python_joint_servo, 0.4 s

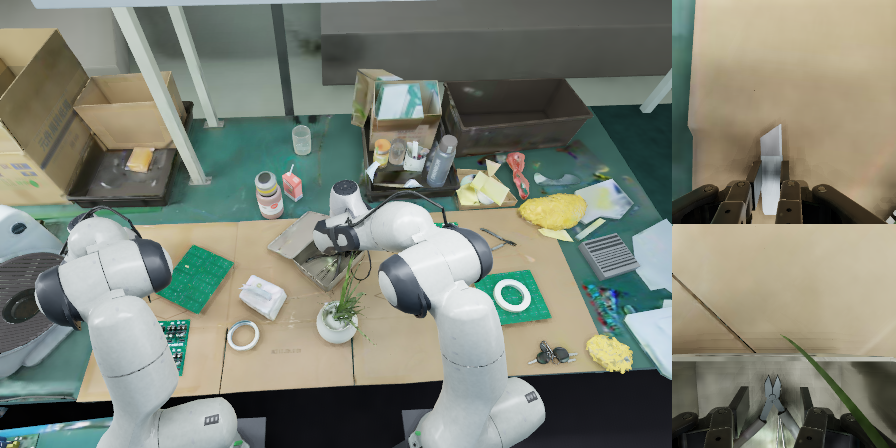R joints 21 37 1 -106 0 143 66, 598 -68 31, 0 0 -100, -70 -71 0, 46. L joints 14 39 19 -109 -21 145 39, 528 645 13, 1 0 -100, 12 -99 0, 19. Camera -84 -9 1210, 56 -3 -83, -5 -100 0
right.servo_j([0.358, 0.650, 0.021, -1.850, 0.000, 2.493, 1.156])
right.gripper.move(0.046)
left.servo_j([0.237, 0.686, 0.336, -1.908, -0.362, 2.533, 0.678])
left.gripper.move(0.019)

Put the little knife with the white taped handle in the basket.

right.servo_j([0.338, 0.459, 0.007, -1.906, 0.013, 2.363, 1.149])
right.gripper.move(0.062)
left.servo_j([0.082, 0.494, 0.377, -2.084, -0.283, 2.515, 0.628])
left.gripper.move(0.000)
